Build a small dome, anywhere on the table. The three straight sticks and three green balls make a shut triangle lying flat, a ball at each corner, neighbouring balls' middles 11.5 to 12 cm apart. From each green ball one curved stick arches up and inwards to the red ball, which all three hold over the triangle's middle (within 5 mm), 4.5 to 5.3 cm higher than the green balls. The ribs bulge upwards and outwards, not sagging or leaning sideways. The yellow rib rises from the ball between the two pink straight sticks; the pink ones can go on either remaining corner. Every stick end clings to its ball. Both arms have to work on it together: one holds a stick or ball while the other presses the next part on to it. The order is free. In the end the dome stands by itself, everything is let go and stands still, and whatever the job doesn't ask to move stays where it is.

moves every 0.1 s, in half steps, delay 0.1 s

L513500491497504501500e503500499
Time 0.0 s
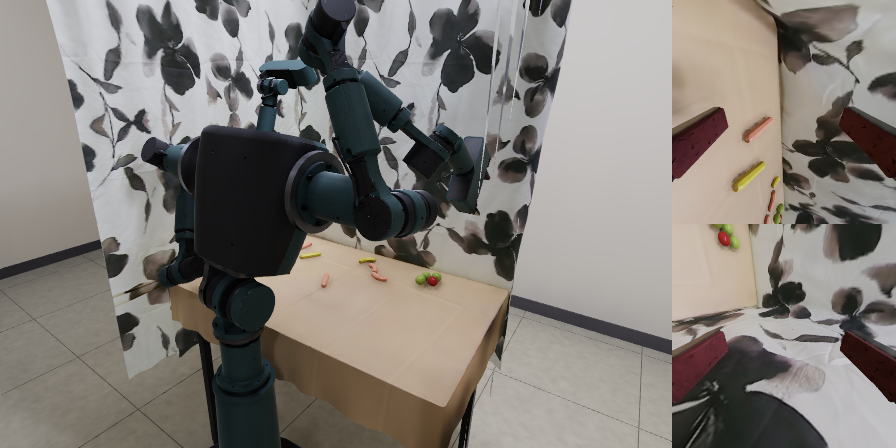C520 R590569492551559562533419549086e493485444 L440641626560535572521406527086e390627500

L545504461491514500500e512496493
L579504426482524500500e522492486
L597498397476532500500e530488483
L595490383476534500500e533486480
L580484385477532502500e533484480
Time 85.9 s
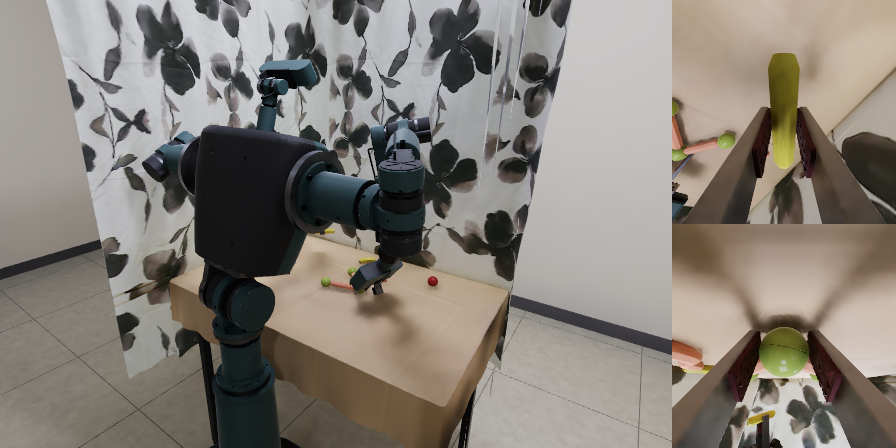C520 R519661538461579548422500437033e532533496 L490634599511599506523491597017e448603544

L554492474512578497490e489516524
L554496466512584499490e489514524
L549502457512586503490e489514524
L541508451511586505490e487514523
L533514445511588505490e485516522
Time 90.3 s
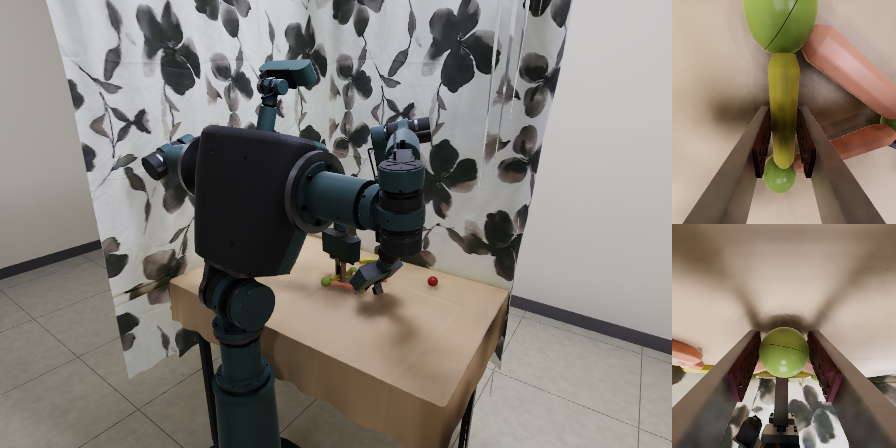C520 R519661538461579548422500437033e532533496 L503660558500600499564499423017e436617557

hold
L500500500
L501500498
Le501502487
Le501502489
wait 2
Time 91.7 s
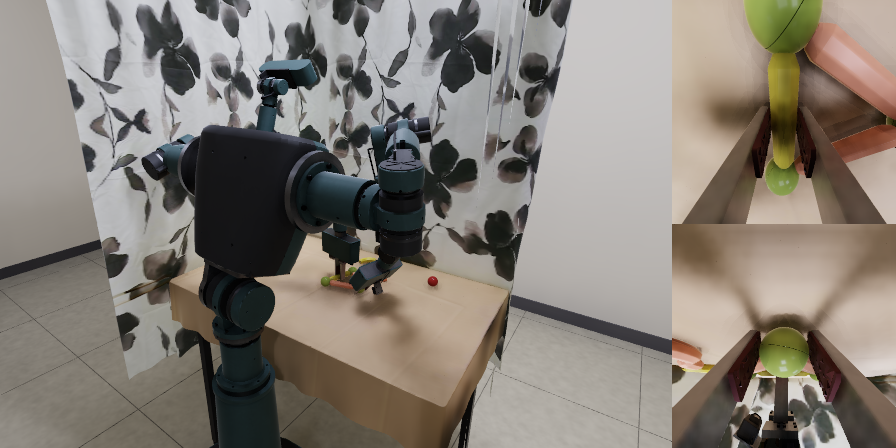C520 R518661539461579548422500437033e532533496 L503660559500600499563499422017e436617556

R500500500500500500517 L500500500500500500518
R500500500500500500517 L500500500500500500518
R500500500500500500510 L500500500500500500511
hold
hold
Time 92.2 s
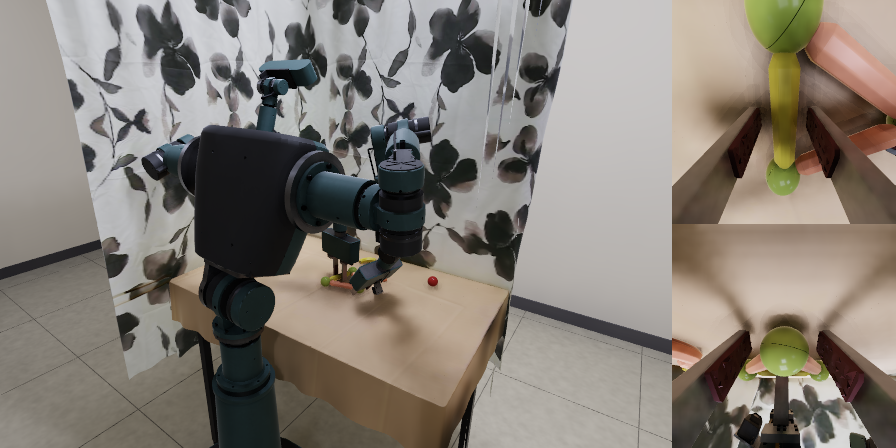C520 R518661539461579548422500437049e532532496 L503660559500600499563499422034e436616556

hold
R504490495 L502488501
R510480489 L500476500
R518460480 L500452500
R523442471 L502430501
R518420480 L502412501
R512406488 L503400499
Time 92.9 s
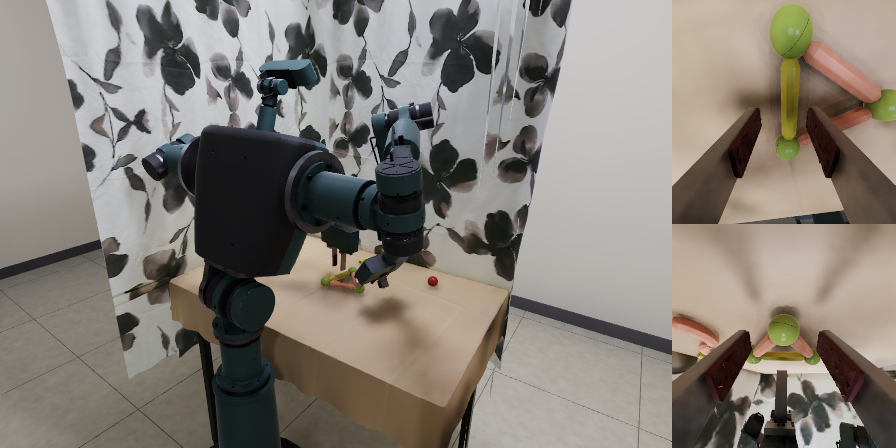C520 R523649533461579548422500437049e532524493 L502646560499600500563501422034e439613557

R508442497 L502440501
R504486502 L502486501
hold
hold
hold
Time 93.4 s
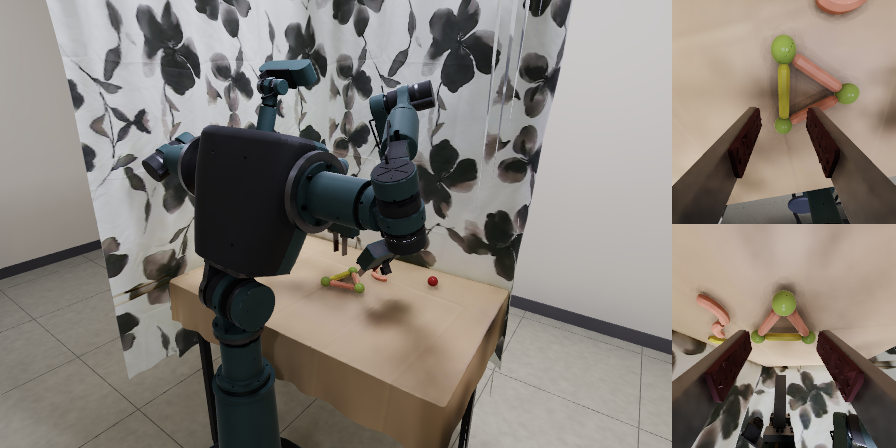C520 R523641532461579548422501437049e531515489 L503637559500600499563499422034e443610556

L505504494495498496500e496506498
L519514478483494485500e486518493
L535524463468488474500e473532487
L547524456457482464500e460544481
L555512457448474456500e450552474
L557496473446464450500e440554468
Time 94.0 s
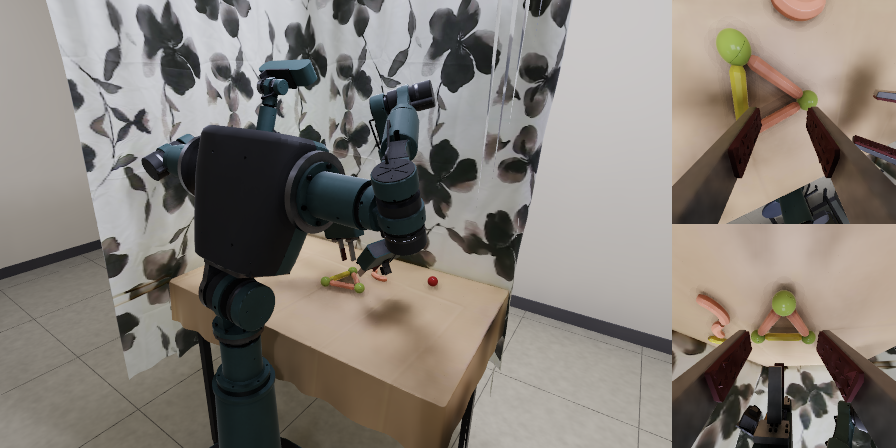C520 R523641532461579548422501437049e531515489 L515640550535588467567452443034e433619551

L551480500448458451500e436552463
L538470527451456453500e436546461
L522464548459454456500e438540462
L507468556468458465500e445532466
L497474554476466476500e458522472
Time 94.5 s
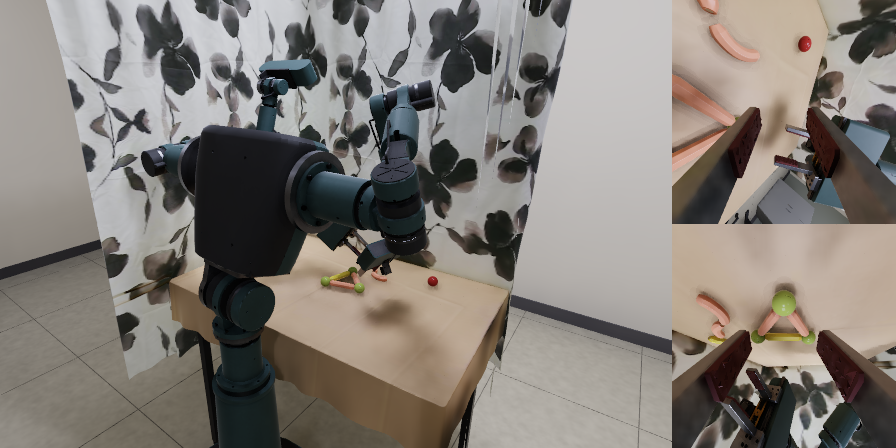C520 R523641532461579548422501437049e531515489 L523632559576552462553416491034e421628544

L495486535486480487500e475512484
L497498512495494496500e490504493
hold
hold
hold
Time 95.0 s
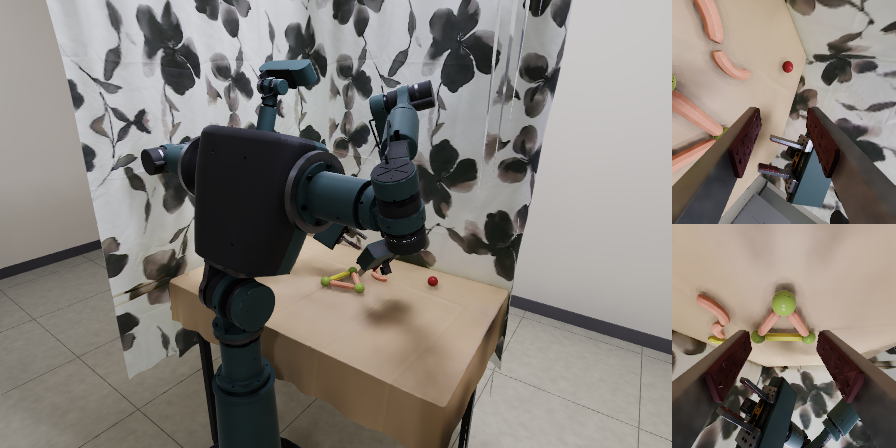C520 R523641532461579548422501437049e531515489 L522630563582546466549413500034e416631541

hold
R500500504e499502502
R500502520500496500500e501508503
R500502538502488501500e506516507
R501504549502482501500e508524511
R503508554500478500500e509532513
R506512554496474498500e510536516
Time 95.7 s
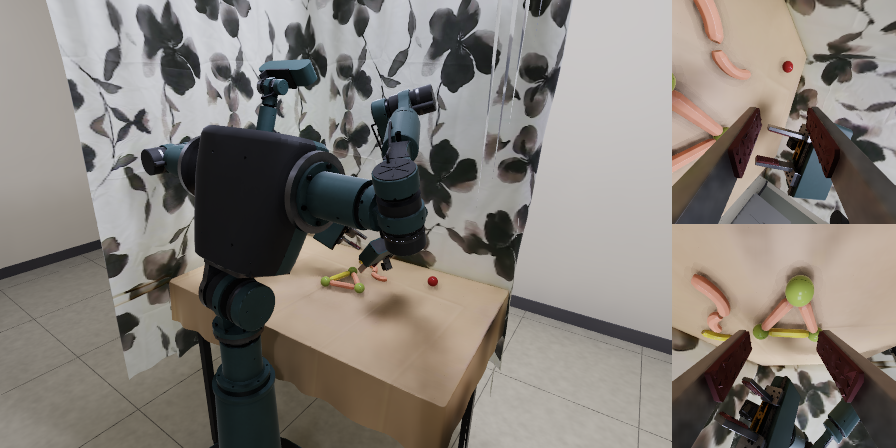C520 R524642543456578544430500429049e532520491 L522630563582546466549413500034e416631541

R513514552494470493500e511540514
R518520542492468489500e511542514
R524524533488470483500e509544513
R532526530488472479500e507542512
R539526525487474476500e508542511
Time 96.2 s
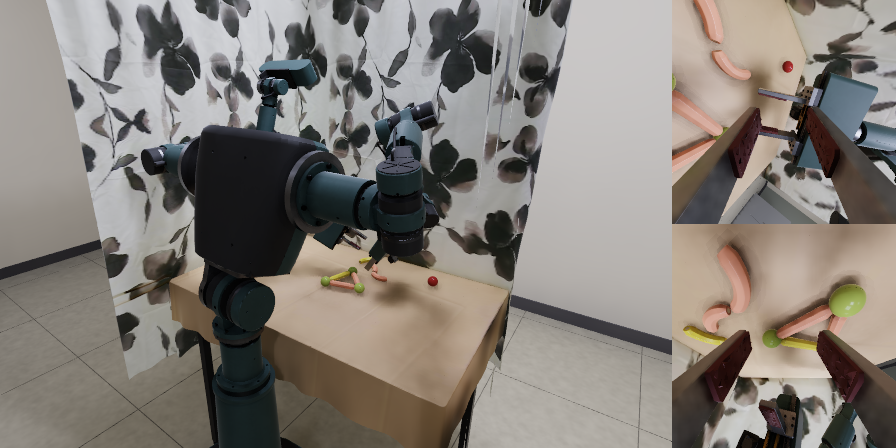C520 R530647554457587523451499413049e535530495 L522630563582546466549413500034e416631541

R543524520488478474500e507540508
R543520518490482473500e506532507
R538514513491486476500e504526506
R531510510493490481500e503520504
R518506508498494490500e501512503
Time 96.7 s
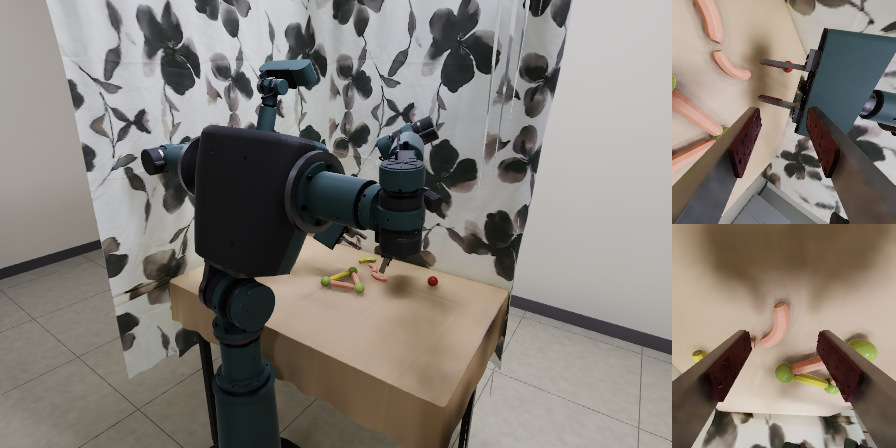C520 R541652559475596510464500407049e537538497 L522630563582546466549413500034e416631541

R508502502e500504500
R500500500
hold
hold
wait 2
R499508497500500500480
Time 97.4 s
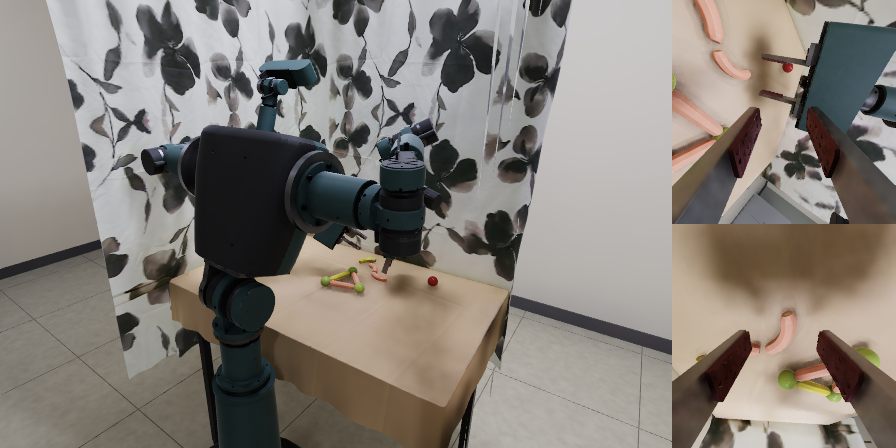C520 R542652559476597509465500406049e537540497 L522630563582546466549413500034e416631541

R497516496500500500480
R495520496500500500493
R495520496
R495522497
R493526501
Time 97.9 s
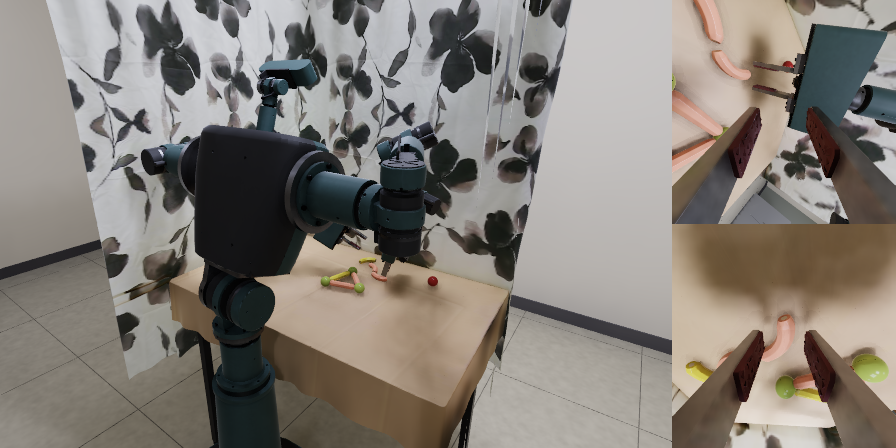C520 R541657558476597509465500406029e537542497 L522630563582546466549413500034e416631541

R493522501
R496516500
R495514502
R497510501
R498508499
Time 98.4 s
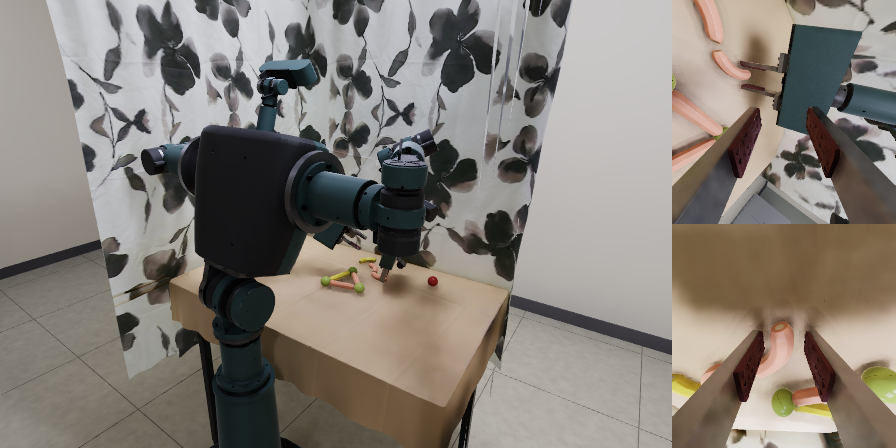C520 R539661558476597509466500406029e537546498 L522630563582546466549413500034e416631541

R500504500500500500477
R500500500500500500477
R500500500500500500491
R500500500500500500491
R500500500500500500491
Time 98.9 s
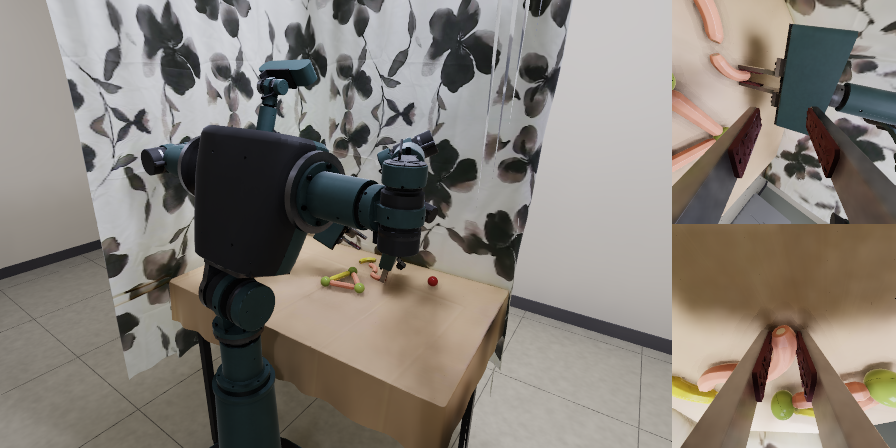C520 R539662558476597509466500406016e536544498 L522630563582546466549413500034e416631541

R500490500
R500478500
R490442498
R482414492
R472400489
R465398486
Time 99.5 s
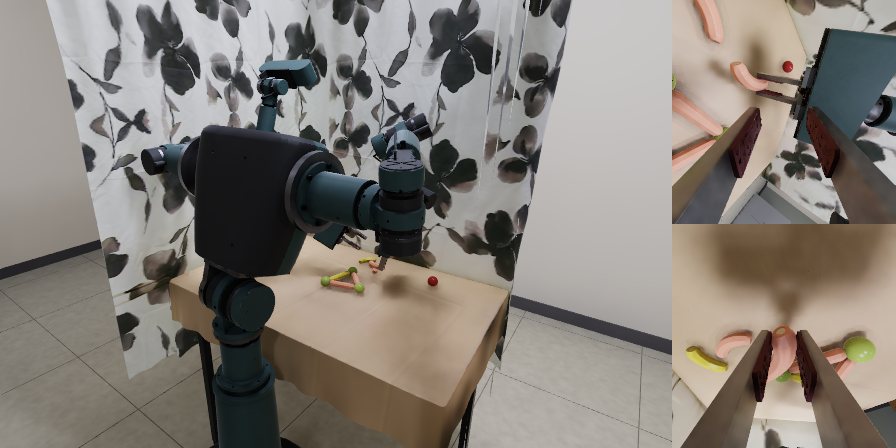C520 R536645557476597509465500406016e532534496 L522630563582546466549413500034e416631541

R477442492
R496486498
hold
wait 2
R497500496497510505490e504502502
R489502490490536522490e513508501
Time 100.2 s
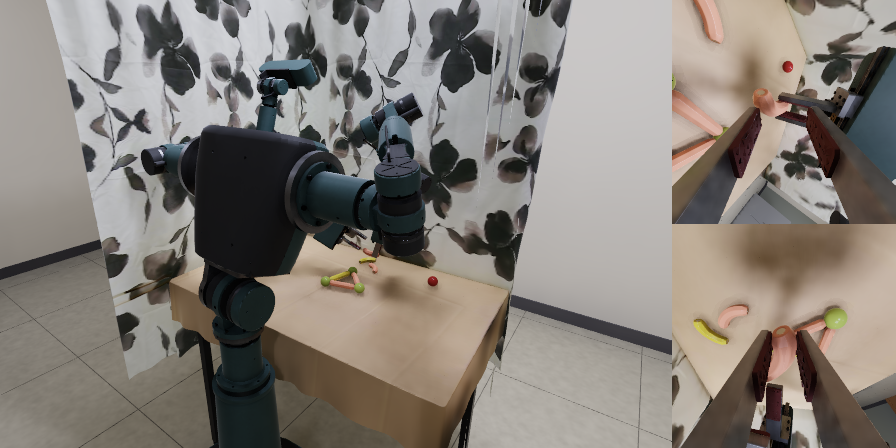C520 R532638556475596510463500407016e527527494 L522630563582546466549413500034e416631541

R483500485482564538490e524512505
R482496487477580549490e531514504
R490488498478582552490e531514504
R497484505482568543490e528512502
R502488505487542527490e517508501
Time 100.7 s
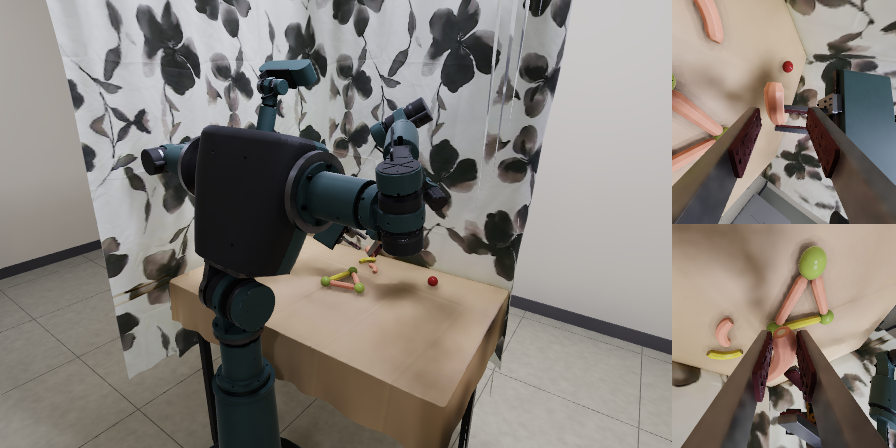C520 R529636554447582521421461452016e533529495 L522630563582546466549413500034e416631541

R504496502495516511490e506504501
hold
hold
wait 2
L518510495e504498495
L550530488e514492493
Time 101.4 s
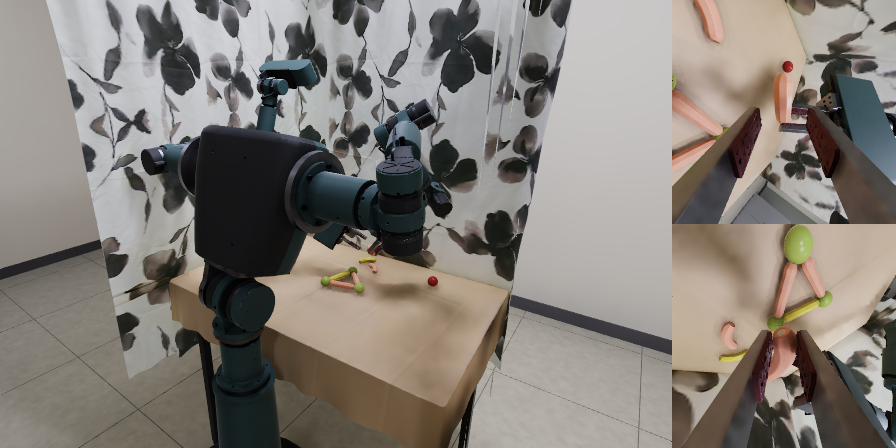C520 R529635554444580523420455459016e534530495 L523632563582546466548413500034e417630541

L556534484501500498500e517492492
L527518490e507496494
L505502498
hold
hold
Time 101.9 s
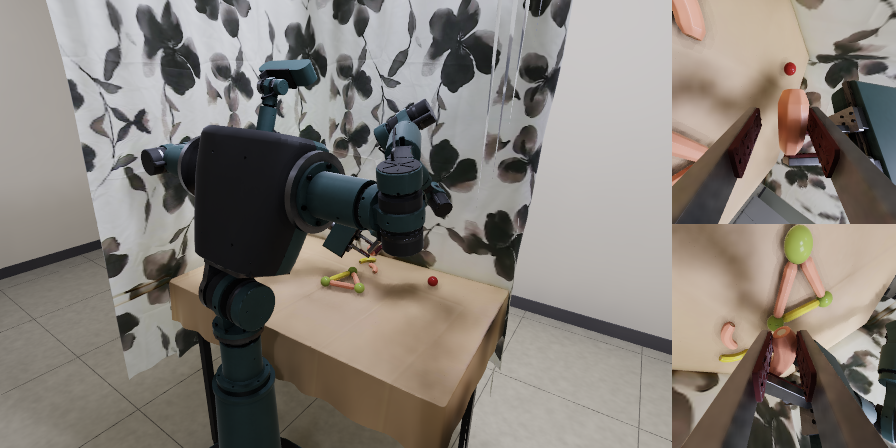C520 R529635554444580523420455459016e534530495 L530636561583545466548412500034e418630540

hold
L500496500
L502490501
L502494501500500500473
L500498500500500500473
L500500500500500500487
L500502500500500500491
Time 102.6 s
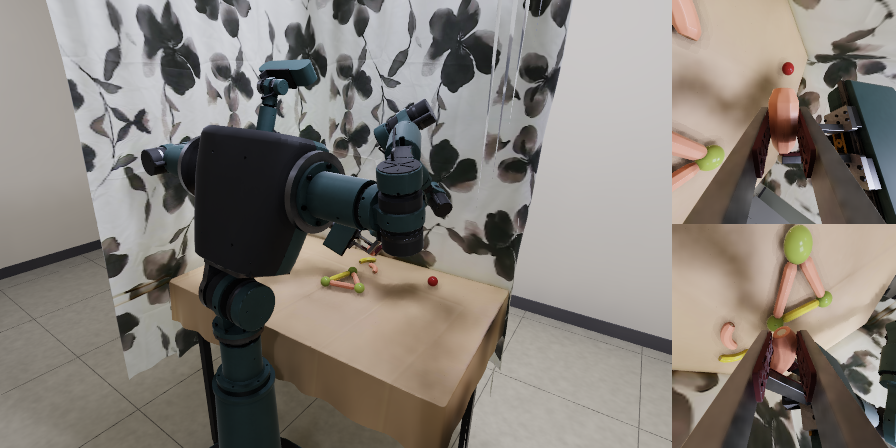C520 R529635554444580523420455459016e534530495 L530635561583545466548412500017e419629540

L500500500500500500491
L500500500500500500491
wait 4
R500500500500500500518
R500500500500500500518
R500500500500500500511
hold
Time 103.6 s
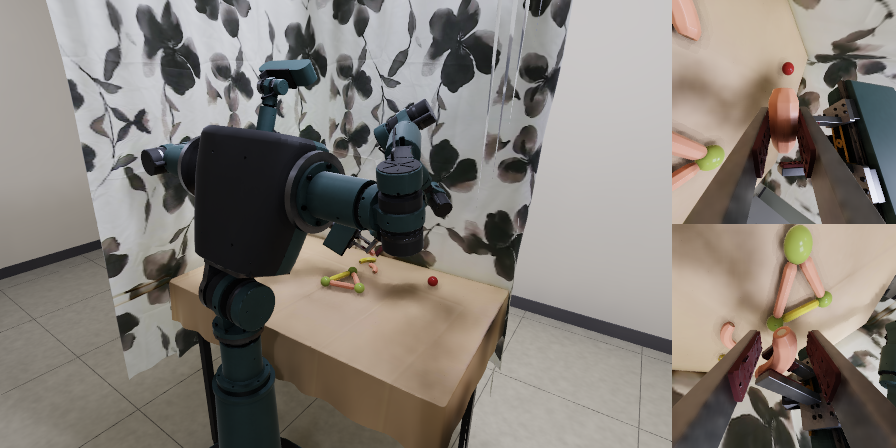C520 R529635554444580523421455459033e535530495 L530635561583545466548412500017e419629540

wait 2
R507490499
R513480495
R524462491
R532446488
R527432490
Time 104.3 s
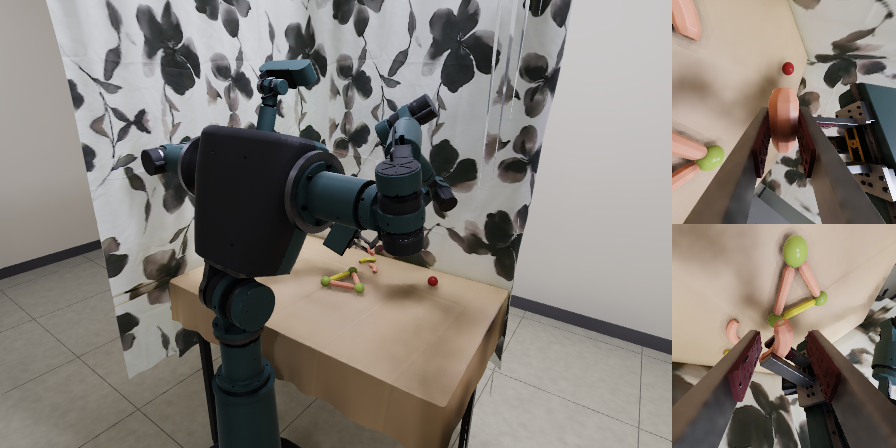C520 R533628552444579523421455459033e535526493 L530635561583545466548412500017e419629540

R516426494
R507456499
R503488499
hold
hold
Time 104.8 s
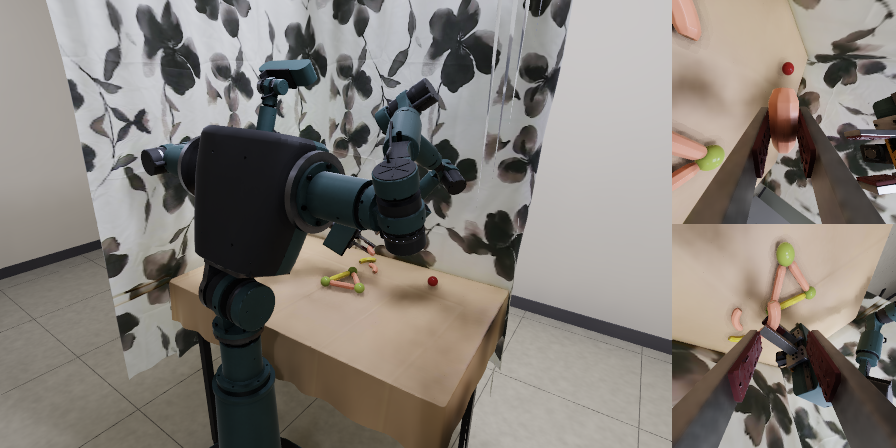C520 R536618551444579523421455459033e534520491 L530635561583545466548412500017e419629540

hold
L496502494504504500490e502500496
L490510480520512505490e504498491
L479518466537524511490e510496487
L466522460551534513490e516492481
L455522464559540515490e518490475
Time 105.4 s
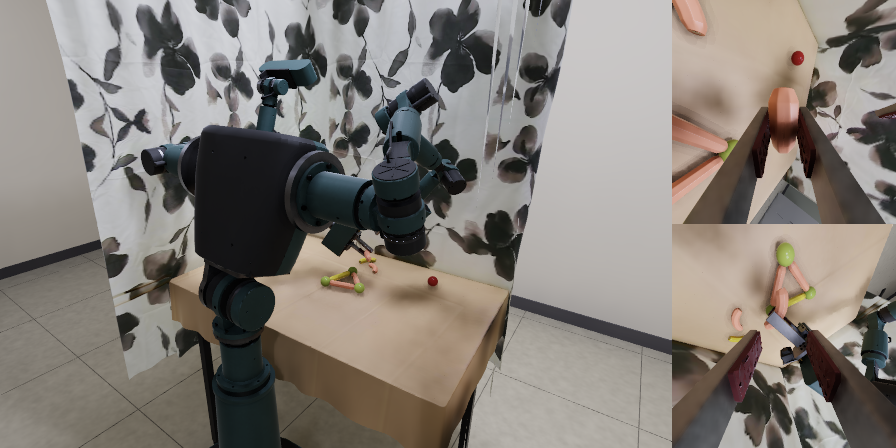C520 R536618551444579523421455459033e534520491 L526639555573559467550419469017e421628537

L447516471562542518490e519488474
L440506483561542520490e521486474
L435498492555540519490e521486474
L436490499549534518490e518486475
L443484504539528516490e516486479
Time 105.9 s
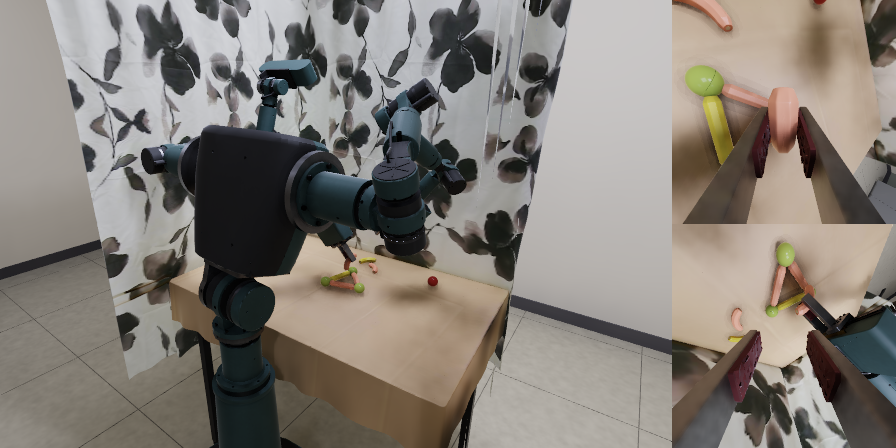C520 R536618551444579523421455459033e534520491 L509640551550585483537461416016e426625531

L454484503526520515490e514488484
L472488503515510509490e509494491
L493496501505504503490e502498496
hold
hold
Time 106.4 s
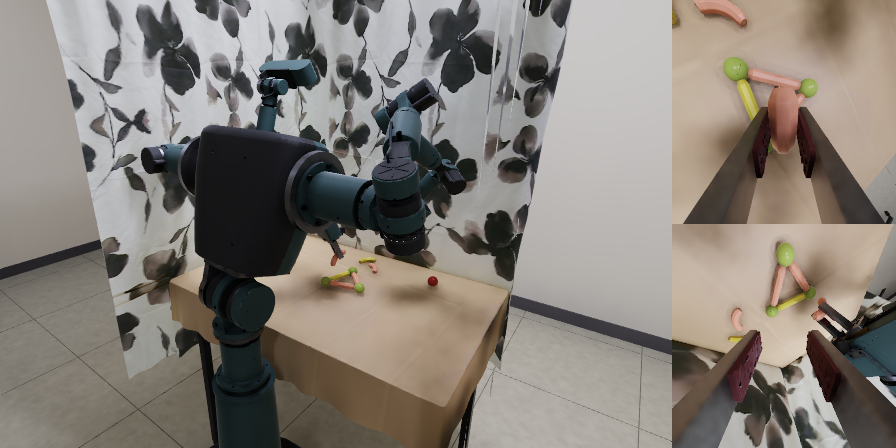C520 R536618551444579523421455459033e534520491 L503638551543590490531475408016e428623528

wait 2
L493510501509506504490e496502494
L481532502526520515490e491504481
L475544502537528520490e489502473
L479532501530522516490e489502477
L491514500512510508490e498500490
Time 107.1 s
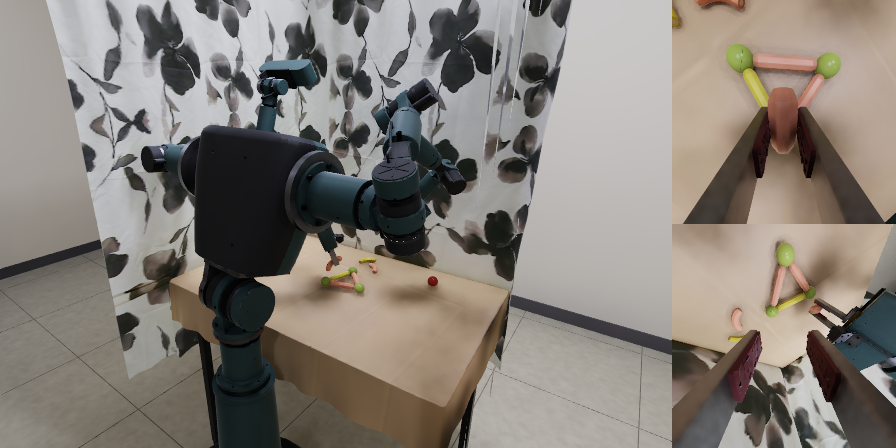C520 R536618551444579523421455459033e534520491 L498645552531595504516499401016e427624525

hold
hold
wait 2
L501504498e498500499
L502510496e495504497
L502512496e495504497
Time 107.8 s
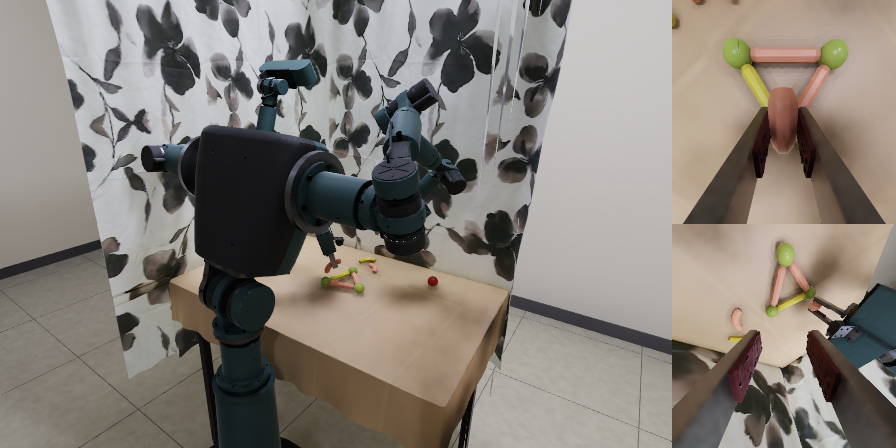C520 R536618551444579523421455459033e534520491 L499646551531595504515500401016e426624523

L499508497e496502498
hold
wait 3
L499502502
L498504504
L496504503
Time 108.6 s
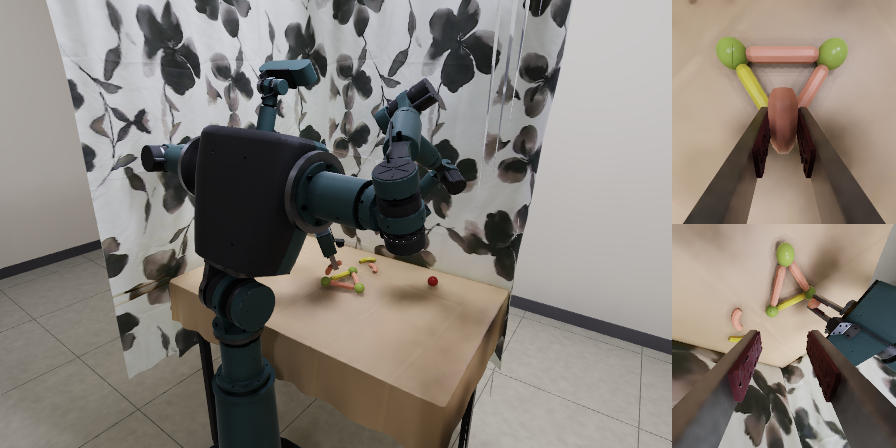C520 R536618551444579523421455459033e534520491 L499647551531595504515499401017e425624523

L498506499
L498508499
L498506499
L500504500e501496485
L500506500e501496485
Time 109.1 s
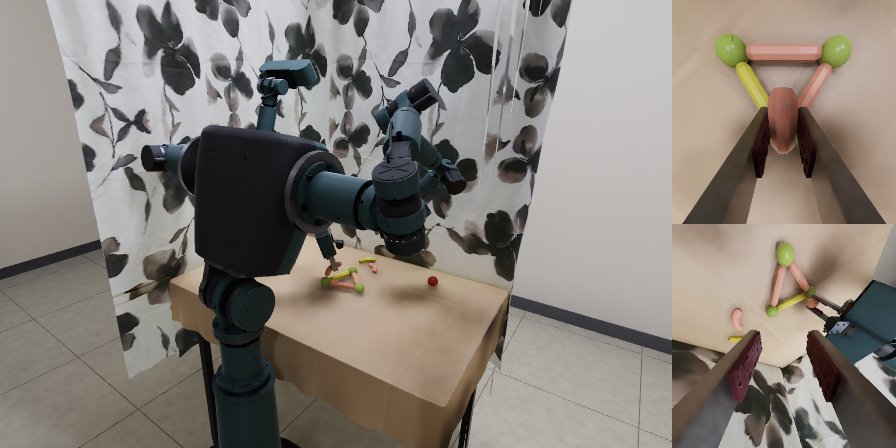C520 R536618551444579523421455459033e534520491 L499648551532595504515500401017e424625522

L498508499
L498504499
hold
hold
L500496500
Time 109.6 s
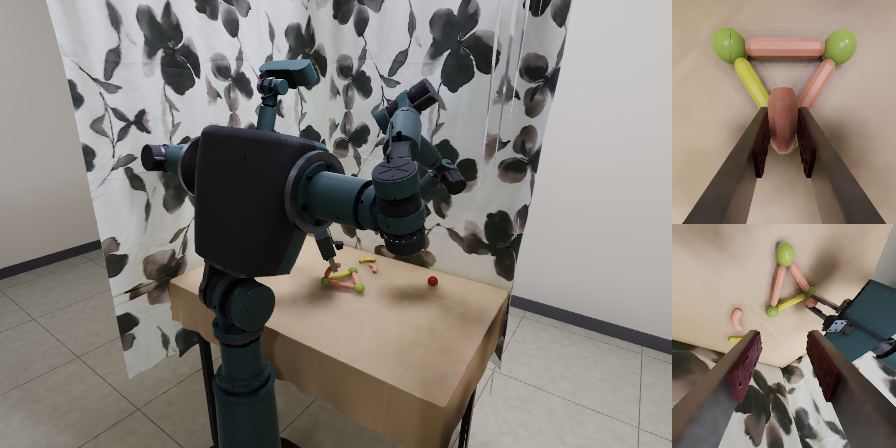C520 R536618551444579523421455459033e534520491 L499649551531595504515500401017e424625521

L502492501
L502494501
hold
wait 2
L500500500500500500514
hold
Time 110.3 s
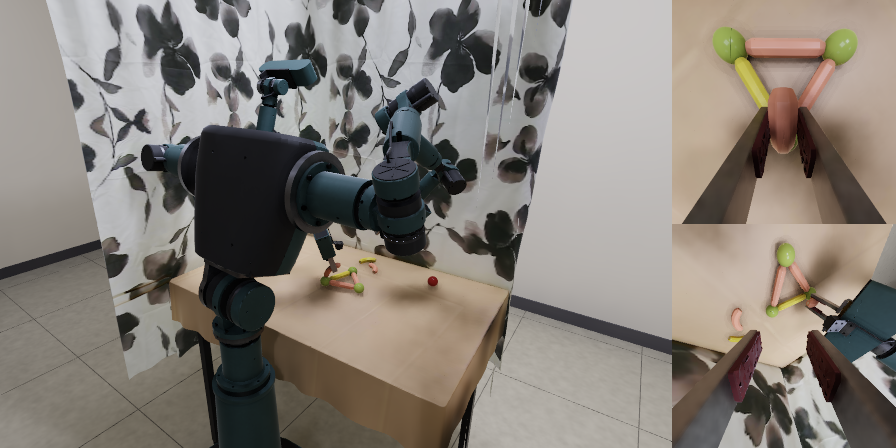C520 R536618551444579523421455459033e534520491 L498649551531595505515500401021e424625521

L500500500500500500496
L500500500500500500487
hold
hold
hold
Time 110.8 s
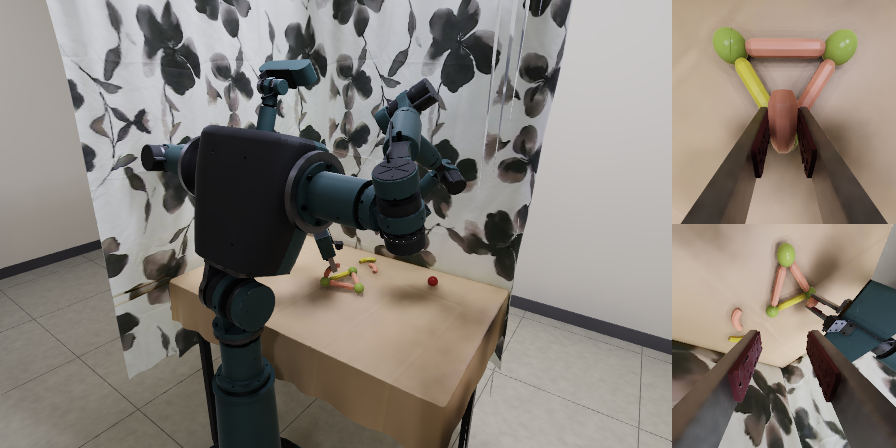C520 R536618551444579523421455459033e534520491 L498649551531595505515500401017e424625521

hold
L500500500500500500516
L500500500500500500516
L500500500500500500505
hold
hold
